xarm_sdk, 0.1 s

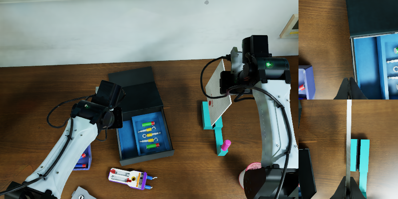R 461 -258 256, 38 11 -92, -2 -99 -13, 3. L 402 132 162, 35 3 -94, 6 -100 -1, 0. Camera 60 -7 941, 47 0 -88, -3 -100 -1
right.set_servo_cartesian([461.0, -258.0, 256.5, -171.9, -21.8, -4.1])
right.set_gripper_position(27)
left.set_servo_cartesian([402.0, 131.8, 162.3, -179.7, -20.6, 3.4])
left.set_gripper_position(0)

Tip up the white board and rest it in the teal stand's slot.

right.set_servo_cartesian([464.1, -266.4, 241.8, -179.2, -20.5, -3.4])
right.set_gripper_position(0)
left.set_servo_cartesian([402.0, 131.8, 162.6, -179.7, -20.6, 3.4])
